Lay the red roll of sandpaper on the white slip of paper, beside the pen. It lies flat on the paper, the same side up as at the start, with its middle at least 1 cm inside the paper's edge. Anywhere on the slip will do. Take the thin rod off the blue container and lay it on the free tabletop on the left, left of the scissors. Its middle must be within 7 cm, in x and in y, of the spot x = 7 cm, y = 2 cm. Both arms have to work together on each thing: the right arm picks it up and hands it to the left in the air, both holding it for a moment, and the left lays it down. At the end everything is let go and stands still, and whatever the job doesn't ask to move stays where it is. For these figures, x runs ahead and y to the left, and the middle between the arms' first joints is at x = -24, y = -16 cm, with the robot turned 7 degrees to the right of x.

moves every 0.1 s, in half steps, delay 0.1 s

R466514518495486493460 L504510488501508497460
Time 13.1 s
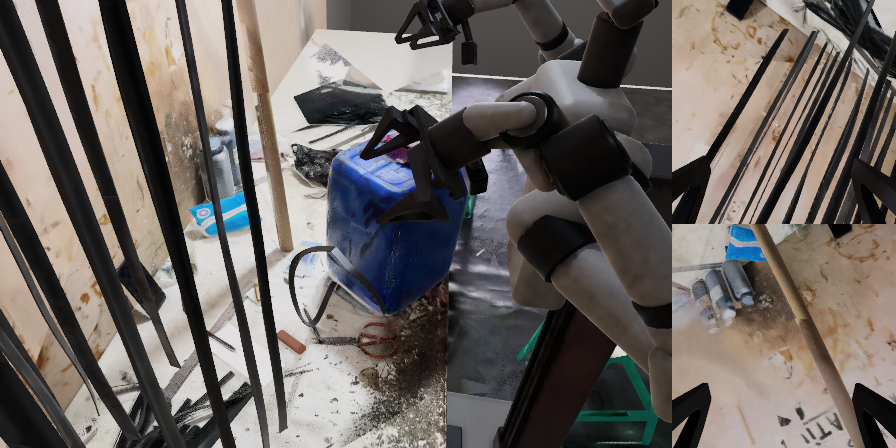C539 R534589502422562511457460419089e631616522 L511590376424563515519543412089e598617327

R433526538492472488460 L507516476504518494460
R409544555489466481460 L507526466508522493460
R405554548490462478469 L509532465511526494474e503532509
R402556552490464472484 L505548466511528494490e502534512
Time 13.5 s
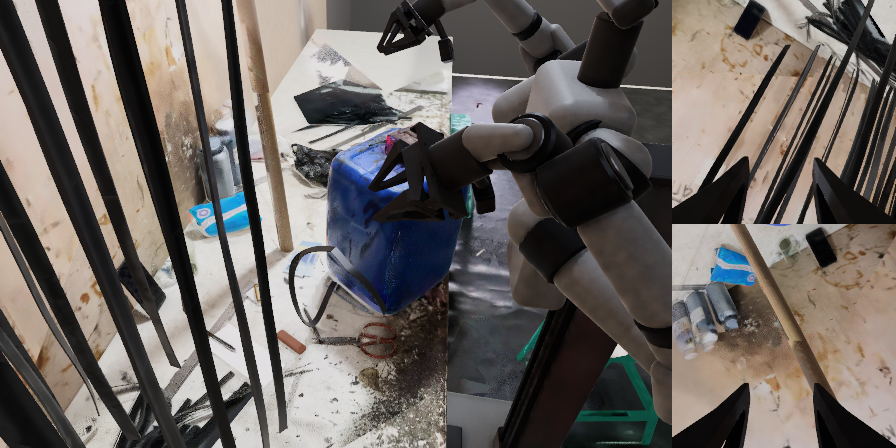C539 R521597509429570491469457415034e622609528 L513595373430566526508543410036e599619327

R403548549491464467495 L501548466511526496500
R415536541492470460500 L499566473513524493500
R428534532494476453500 L495586479512522487500
R453518510494488451500 L494594489513518483500
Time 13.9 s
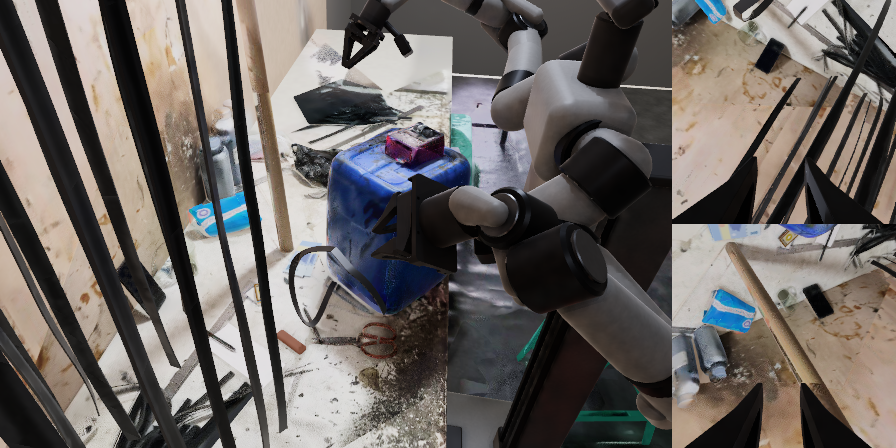C539 R503608520454584470476456414023e601590534 L513608368441568543493550413029e600624329

R473510501497500450500e403372466 L493592498512516481500
R503496490502512453500e446376462 L493592511510512475500
R518482485503524454500 L491590518507510472500
R530468477504534463500 L492582524506508470500e476510498
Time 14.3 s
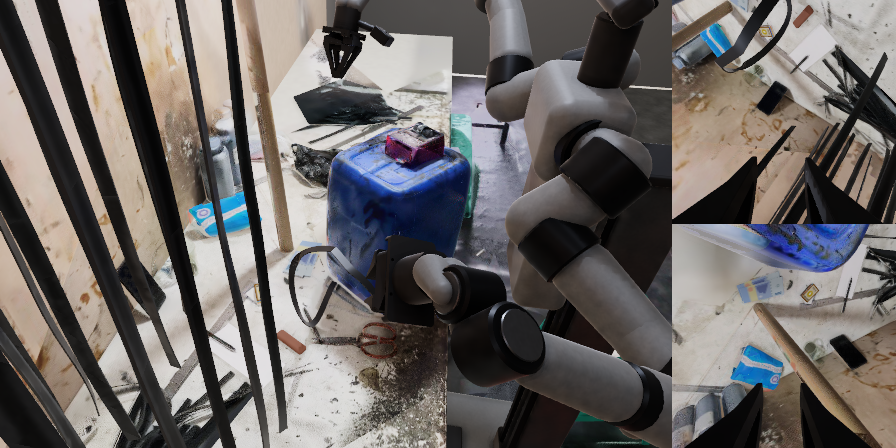C539 R501613520485593467457464418023e584567529 L512627369458572554493557418029e599627329

R543478478506538462500 L490576527505506471500e473506497
R556478466505542466500 L495564527502502470500
R558480460508546468500 L499562528501502468500
R566476452508546476500 L506562530500502464500
